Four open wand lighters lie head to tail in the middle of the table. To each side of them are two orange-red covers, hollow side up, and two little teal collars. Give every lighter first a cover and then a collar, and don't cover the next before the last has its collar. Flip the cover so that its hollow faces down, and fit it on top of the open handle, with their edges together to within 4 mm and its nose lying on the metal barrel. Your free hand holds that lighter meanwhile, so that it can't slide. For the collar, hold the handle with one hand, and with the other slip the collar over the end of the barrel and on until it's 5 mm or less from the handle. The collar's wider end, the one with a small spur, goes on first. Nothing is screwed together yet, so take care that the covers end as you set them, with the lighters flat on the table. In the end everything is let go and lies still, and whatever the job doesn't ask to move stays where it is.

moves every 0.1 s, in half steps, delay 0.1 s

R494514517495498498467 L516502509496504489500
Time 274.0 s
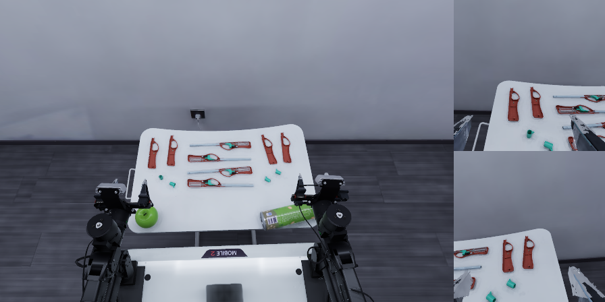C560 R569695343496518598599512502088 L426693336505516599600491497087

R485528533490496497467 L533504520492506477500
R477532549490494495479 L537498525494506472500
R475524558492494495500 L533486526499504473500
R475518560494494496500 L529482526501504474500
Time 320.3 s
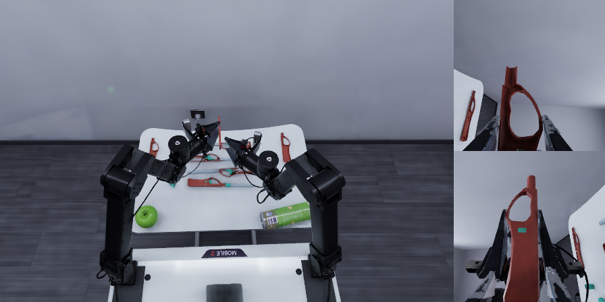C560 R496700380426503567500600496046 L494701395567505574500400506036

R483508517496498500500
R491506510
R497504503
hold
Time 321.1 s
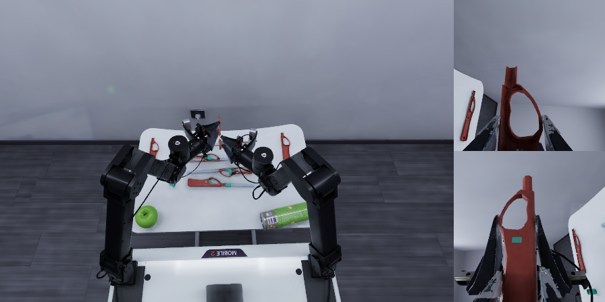C560 R494701382426504567500600495030 L494701395567505574500400506036

R500502500500500500487
R500502500500500500487
R500500500500500500487
L500498500500500500520
L500498500502500499520
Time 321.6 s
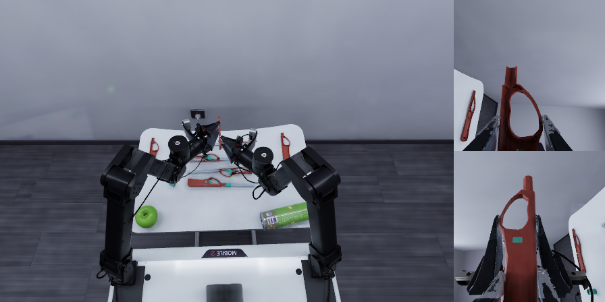C560 R494701382426504567500600495030 L494701395567505574500400506038

L500500500502500499514
hold
L500506500
L500506500
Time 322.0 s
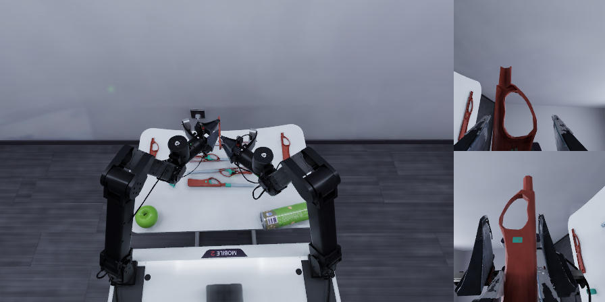C560 R494701382426504567500600494030 L494700395567503574499400505054

L500506500
L485506482
L469504467499502503500
R504508499510492492490 L460504459508510510500
R509516495520482484490 L458500462521518516500
R512520491526476478490 L469512469528524524500
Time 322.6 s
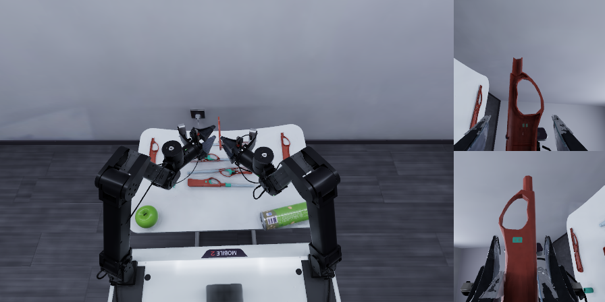C560 R495703382424505565503600497030 L489703389569506572503400505054

R512516491530474478490 L478516476529526526500
R509518488532472477490 L488520479529528528500
R509518490534474477490 L488528479527528528500
R509518488533474475490 L487530481527528528500
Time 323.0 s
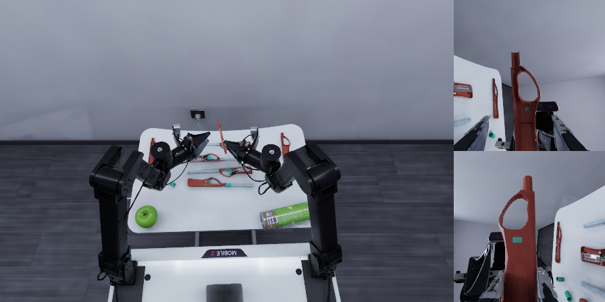C560 R498707380414506551517597517030 L484707385580506560519403484054

R511520490532472476490 L487530483526528529500
R511526490529472474490 L487530483526526529500
R513528489529472474490 L487532483526526529500
R512528487532472476490 L487532483526528529500
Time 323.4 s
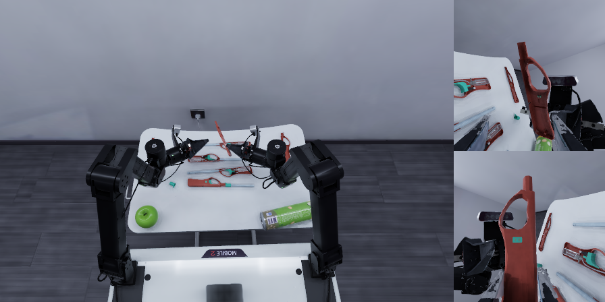C560 R500710379409510540525590536030 L482711383586511549530410468054

R512528487532472476490 L487532481526528529500
R512528487529472474490 L487532481525528527474
R512528487529472474490 L485530482525528527474
R512526487530472476490 L485526482527528528484
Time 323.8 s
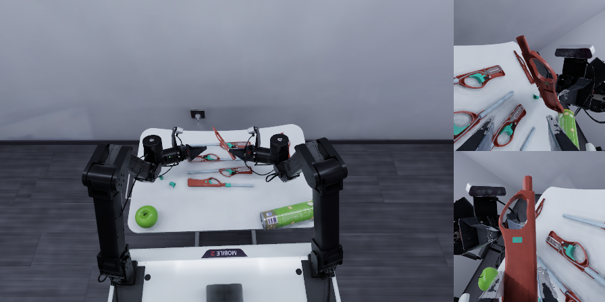C560 R502716377405518526530578555030 L479717380591520537538422450037

R512522487532472476490 L486526480527528528500
R514522486530472476490 L485526478527530526500
R514522486530470476490 L484526478525530527500
R515524484530470476490 L484524478524530525500
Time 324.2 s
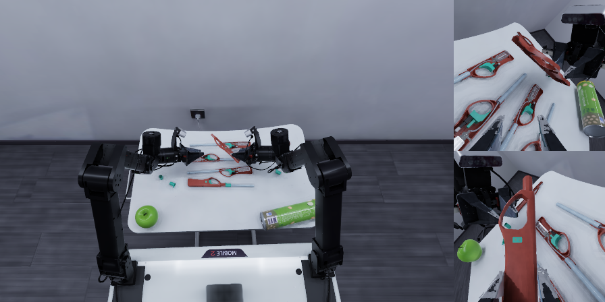C560 R505720376406529515531561573030 L476722378591532526541439432029

R515524482530470476490 L485524478526530525500
R515522482530470478490 L484524478526528525500
R515522484530470478490 L484528478525528527500
R518526485528472477490 L482532479523528528500
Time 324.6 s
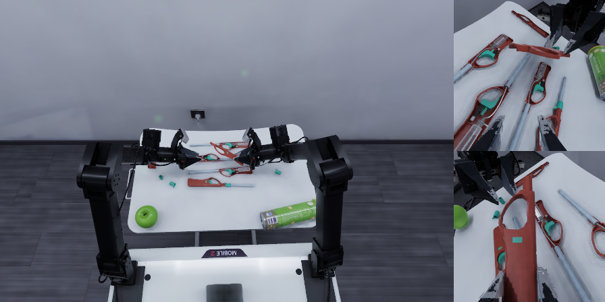C560 R507724374409540505524542588030 L474726375589543517536458417029

R518532485527472475490 L481534477523528528500
R518532485526472473490 L481534477522526526500
R518530485527474475490 L482530479522526526500
R512518485515482484490 L488520485513518517500
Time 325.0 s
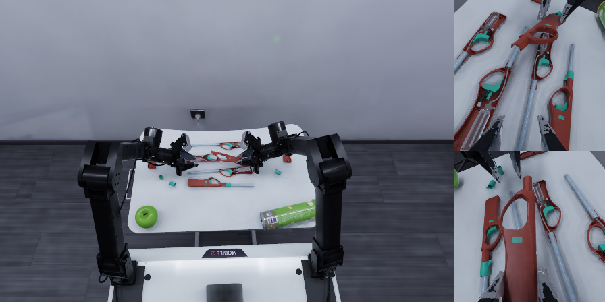C560 R510729373415553500513521597030 L471732372582556511527478406029

R509516488512484487490 L490518484510516516500
R509514490514484486490 L492518484511516513500
R509518488514482486490 L492516484512516515500
R507512489507488491490 L495510487506512511500
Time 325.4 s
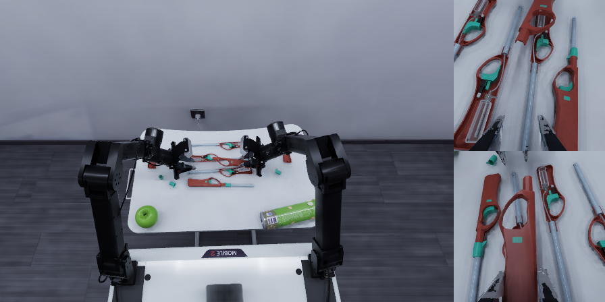C560 R513733372422562498503508600030 L468736371576564509519492402029

R505510490507488491490 L495510487505512509500
R507510489509488488490 L493510488508512510500
R507512489510486488490 L491512486509514512500
R507512489510486488490 L493512486506512511500
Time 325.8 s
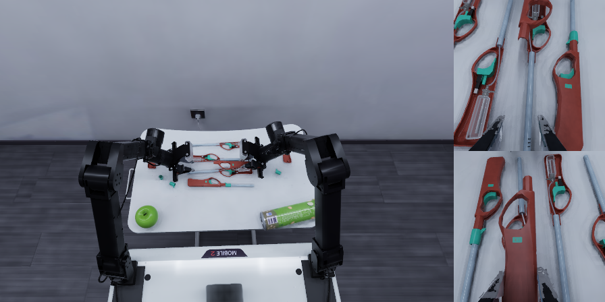C560 R514735371425566497498502600030 L467738370573568508513498401029

R504506492506492493490 L497506486502508506500
R502502493 L500500489
R500498494 L501498491
R498498494 L501496491
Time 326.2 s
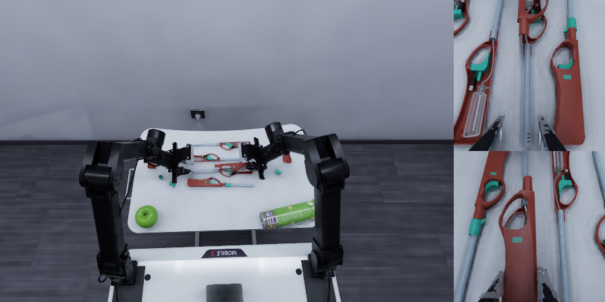C560 R515736371428569497493498600030 L466739369570571507509502400029

R498498494 L499496492
R500498496 L499498492
R500498496 L500496494
R499496498 L501496497
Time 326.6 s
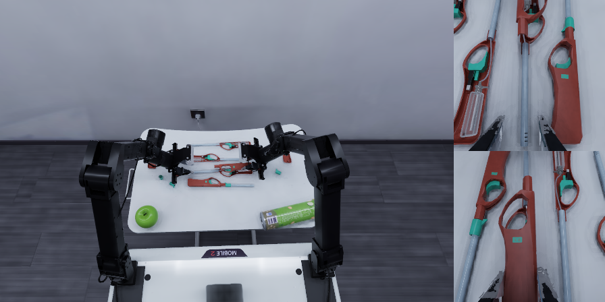C560 R515736370428570496493498600030 L466739369570571506508501400029

hold
hold
hold
hold
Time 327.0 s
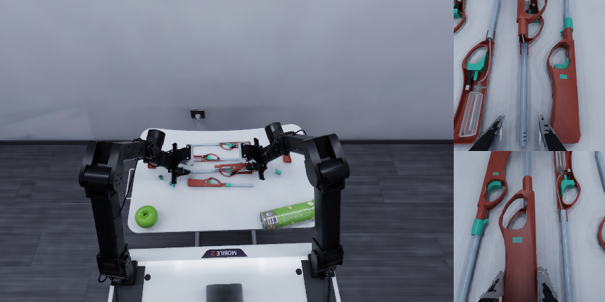C560 R515736370428570496493499600030 L466739368570571506508500400029

R500500500 L515514501
R500504500 L527526503
L528528500
R500504500 L523528500
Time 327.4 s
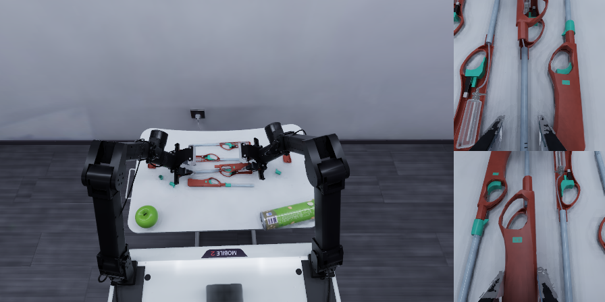C560 R515736370428570496493499600030 L470741368571570506507501400029

R500506500 L518524504
R500508500 L518526504
R500508500 L512518504
R499510498 L508516505
